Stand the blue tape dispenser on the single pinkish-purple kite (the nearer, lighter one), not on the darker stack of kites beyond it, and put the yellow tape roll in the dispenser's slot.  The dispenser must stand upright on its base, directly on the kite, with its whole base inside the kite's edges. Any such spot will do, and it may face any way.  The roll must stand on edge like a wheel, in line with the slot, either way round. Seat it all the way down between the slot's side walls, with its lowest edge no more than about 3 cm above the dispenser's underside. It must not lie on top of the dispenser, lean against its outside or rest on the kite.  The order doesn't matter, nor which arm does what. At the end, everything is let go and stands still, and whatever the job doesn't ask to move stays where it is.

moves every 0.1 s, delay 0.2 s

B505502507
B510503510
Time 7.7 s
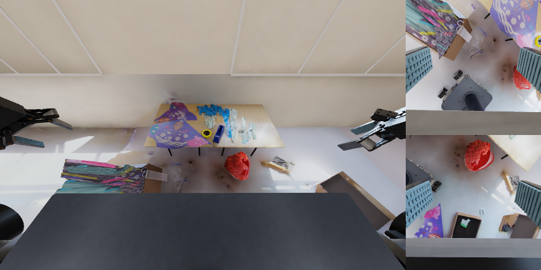C551 R629580310497596527580486559086 L377578313502595531574477564086 E500550

B514504514
B517505516
B518506517
B518506518
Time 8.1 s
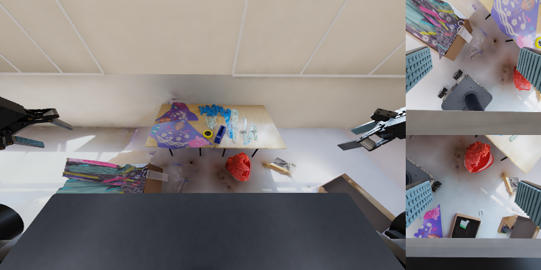C551 R629580310497596527580486559086 L377578313502595531574478564086 E500550

B518506518
B518506518
B518506518
B517506517
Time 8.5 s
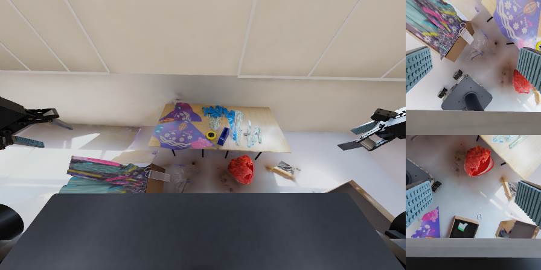C551 R629580310497596527580486559086 L377578313502595531574478564086 E500550

B517506517
B517506518
B518506518
B518506518
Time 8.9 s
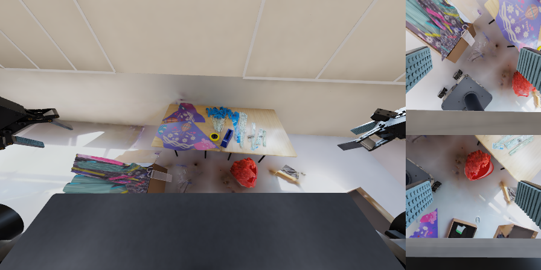C551 R629580310497596527580486559086 L377578313502595531574478564086 E500550

B518506518
B518506517
B518506517
B518506518
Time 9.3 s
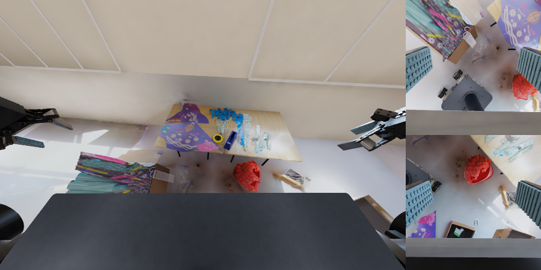C551 R629580310497596527580486559086 L377578313502595531574478564086 E500550

B518506518
B518506518
B518505518
B518505517
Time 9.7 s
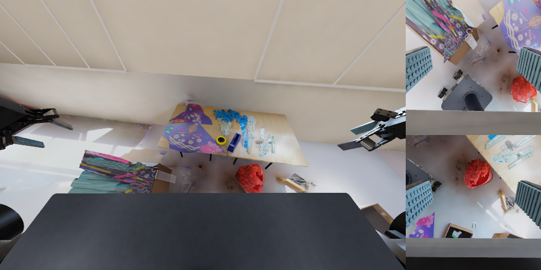C551 R629580310497596527580486559086 L377578313502595531574478564086 E500550

B518505517
B518506517
B518506517
B518506518
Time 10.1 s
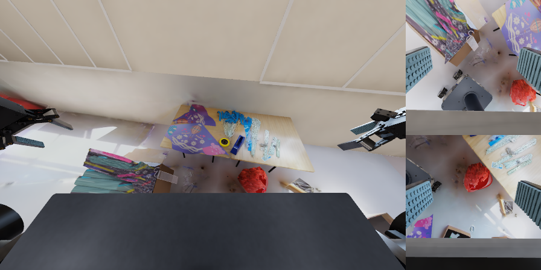C551 R629580310497596527580486559086 L377578313502595531574478564086 E500550

B518506518
B517506518
B517506518
B517506518
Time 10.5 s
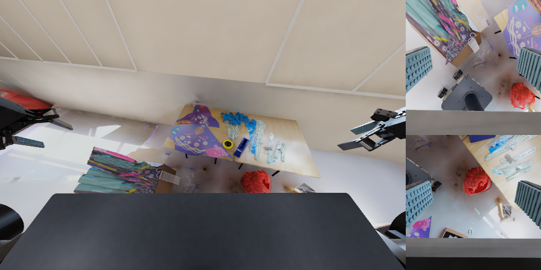C551 R629580310497596527580486559086 L377578313502595531574478564086 E500550

B518506518
B518506517
B518505517
B518505517
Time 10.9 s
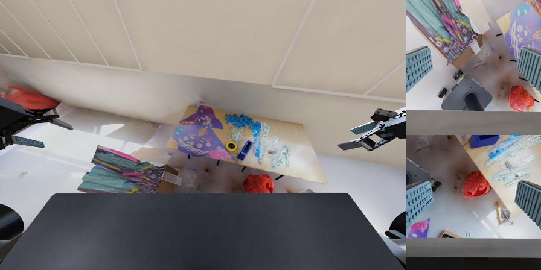C551 R629580310497596527580486559086 L377578313502595531574478564086 E500550

B518505517
B518506518
B518506518
B518506518
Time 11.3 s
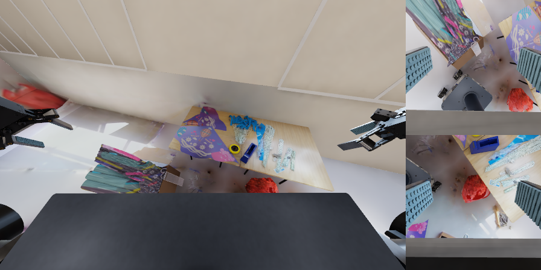C551 R629580310497596527580486559086 L377578313502595531574478564086 E500550

B518506518
B518506517
B518506517
B518505517
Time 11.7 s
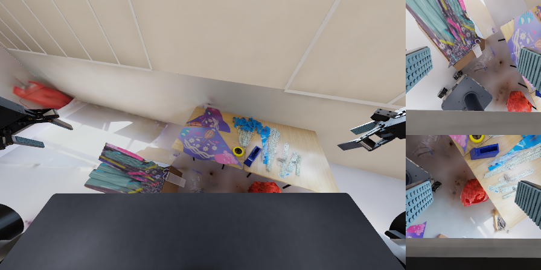C551 R629580310497596527580486559086 L377578313502595531574478564086 E500550

B518505518
B518505518
B518506518
B518506518
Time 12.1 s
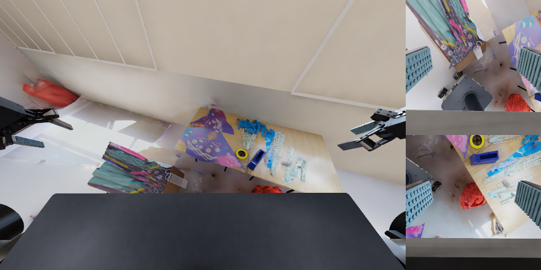C551 R629580310497596527580486559086 L377578313502595531574478564086 E500550

B518506517
B518506517
B518505517
B518505518
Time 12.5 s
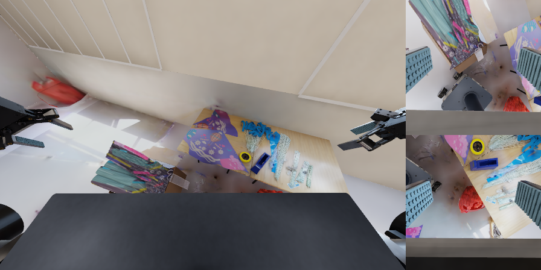C551 R629580310497596527580486559086 L377578313502595531574478564086 E500550

B518505518
B518506518
B518506518
B518506518
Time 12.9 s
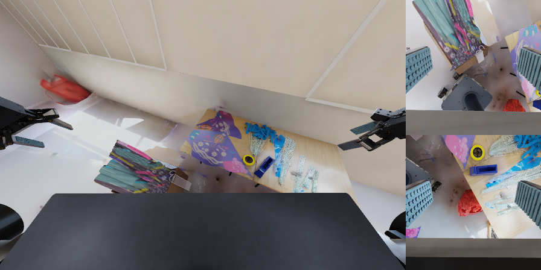C551 R629580310497596527580486559086 L377578313502595531574478564086 E500550

B518505517
B518505517
B518505517
B518506518
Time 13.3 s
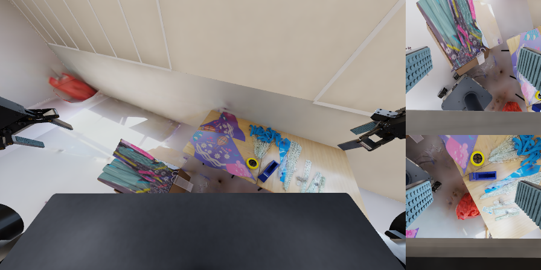C551 R629580310497596527580486559086 L377578313502595531574478564086 E500550

B518506518
B518506518
B518505518
B518505517
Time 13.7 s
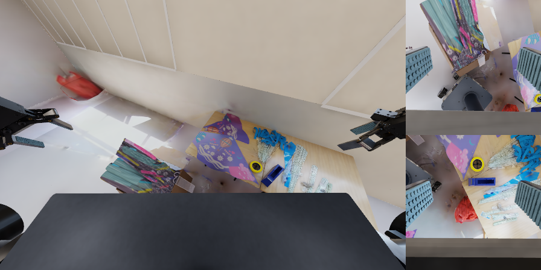C551 R629580310497596527580486559086 L377578313502595531574478564086 E500550

B513504512
B508503507
hold
hold
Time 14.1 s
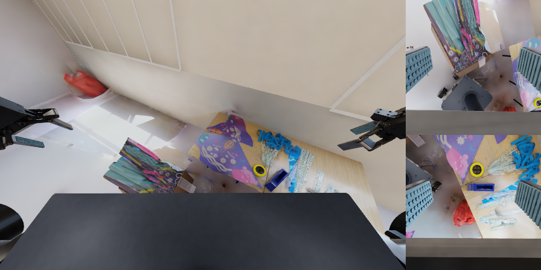C551 R629580310497596527580486559086 L377578313502595531574478564086 E500550

hold
hold
R507509504499504500500 L500509500
R513518508499508501500 L500518500
R521531513498512502500 L500525500
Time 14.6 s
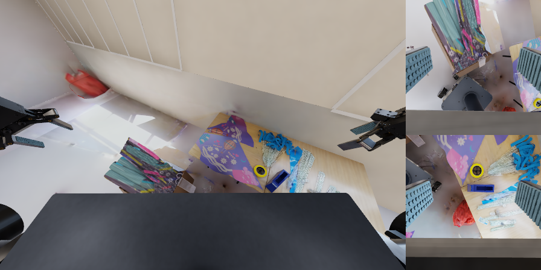C551 R630581311497596527580486558086 L378578313502595531574478564086 E500550

R528540517497516502500 L500529500
R530547517497518502500 L500530499
R530551517497519502500 L500530499
R528555517497520502500 L499531500
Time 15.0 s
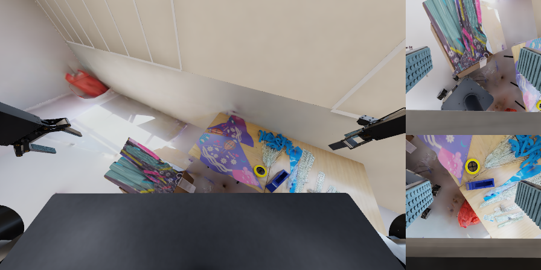C551 R639594317500597525591490541086 L378588313502595531574477564086 E500550

R526557516497519502500 L500531500
R524558514496518502500 L500532500
R522559512496519503500 L500531500499500500500
R512535507498510501500 L500519499502500501500
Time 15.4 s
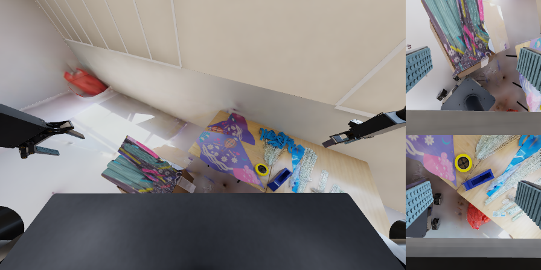C551 R651607324503598520599494512086 L377591313503595530574478564086 E500550

R510536505498510501500 L500519499
R514553510498517502500 L501528500
R514562508497517502500 L501532500
R512563507497517502500 L500531500499500499500
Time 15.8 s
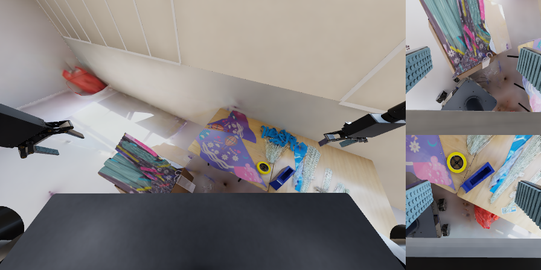C551 R658616328504599516599498490086 L377591313502595530574478564086 E500550

R507537503498510501500 L500519499502499500500
R504538502498509501500 L500520499
R506555505498515502500 L500528500
R505564502497516502500 L500531500499500500500
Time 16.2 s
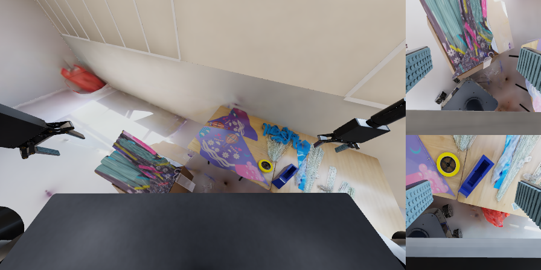C551 R662627331505599512595499468086 L377591313503595530573477564086 E500550

R502538500498509501500 L501519499501500501500
R502538500498508501500 L501519499
R503556503498514502500 L500528500
R503565501497516502500 L500532500
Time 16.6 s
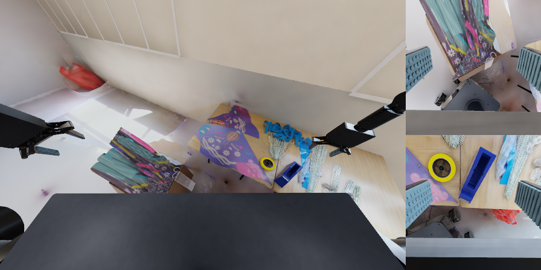C551 R664637332504600508587500451086 L377591313502595531574478564086 E500550

R503565501497516502500 L500531500499500500500
R501537500499509501500 L500519499502500501500
R501538500498509501500 L500519500
R502550502498513502500 L501528500
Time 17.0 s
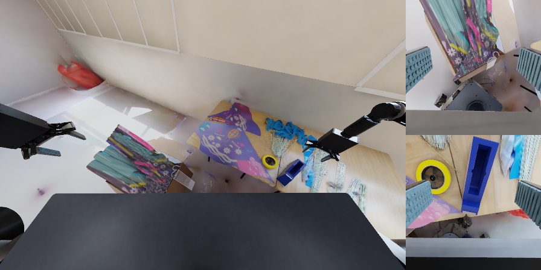C551 R665651333502600504574501433086 L377592313503595530574478564086 E500550

R502552501498512502500 L500531500499500499500
R501530501499506501500 L500519499501500500500
R500518500499504500500 L500510499
R501519501499505500500 L500510500
